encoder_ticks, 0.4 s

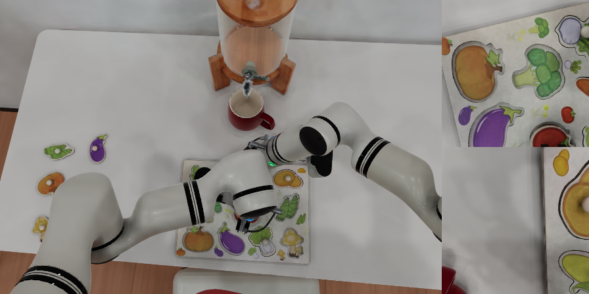R joints 57 111 -137 -48 77 50 135, 350 10 16, 5 39 -92, -99 13 0, 0. L joints -62 -124 137 68 -47 -83 -150, 238 3 31, 0 0 -100, 96 -28 0, 13. Camera 156 18 836, 28 5 -96, 0 -100 -5
2696,3314,487,1500,2924,2613,3584,0,1345,636,3605,2825,1508,1103,342,13

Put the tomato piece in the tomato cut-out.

2696,3314,487,1500,2924,2613,3584,0,1326,645,3635,2816,1479,1130,327,0
